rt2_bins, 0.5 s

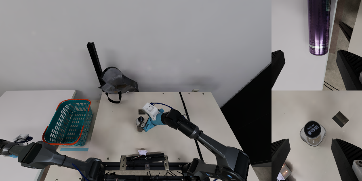R 246 -14 361, 37 41 -84, 74 -67 0, 70. L 88 785 154, 4 19 -98, 9 -98 -19, 84. Camera -61 52 1014, 64 0 -77, 0 -100 0

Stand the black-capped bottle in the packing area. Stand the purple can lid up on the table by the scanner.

0 128 128 128 128 128 128 68 128 131 116 127 128 127 30
